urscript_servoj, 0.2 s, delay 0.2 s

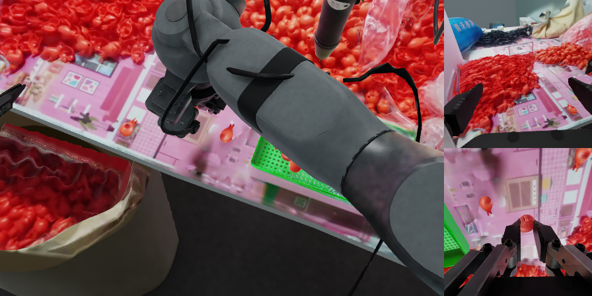R joints -132 -79 93 84 6 15 -59, 520 69 76, 20 14 -97, 7 99 15, 18. L joints 98 -64 -70 -135 -40 32 25, 420 320 179, 93 -27 -26, -27 -96 3, 100. Camera 155 -135 959, 33 15 -93, 41 -91 0
servoj([-2.3095, -1.3773, 1.6184, 1.4631, 0.1106, 0.2583, -1.0216]) # right
rq_move(209) # right
servoj([1.7129, -1.1172, -1.2212, -2.3519, -0.6913, 0.5664, 0.4395]) # left
rq_move(0) # left

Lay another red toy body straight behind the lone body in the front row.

servoj([-2.3495, -1.4684, 1.6690, 1.4293, 0.0483, 0.2447, -1.0119]) # right
rq_move(227) # right
